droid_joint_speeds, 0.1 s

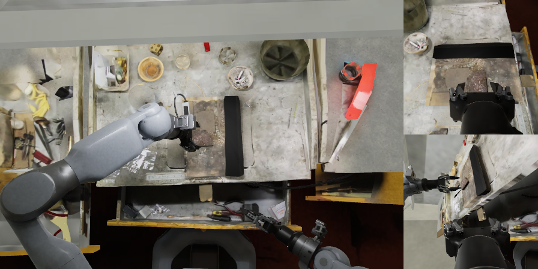R joints -77 -12 -15 134 128 5 -23, 264 -128 99, 47 74 -49, -11 -50 -86, 79. L joints 142 55 -90 -87 -59 29 38, 510 35 65, 2 -42 -91, -100 -6 1, 72. Camera 307 18 1215, 18 1 -98, 2 -100 0

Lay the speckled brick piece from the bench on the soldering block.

[-0.27, -0.01, 0.23, 0.02, 0.03, 0.13, 0.01, 0.00, -0.23, -0.13, 0.35, 0.50, 0.21, -0.54, 0.58, 0.19]
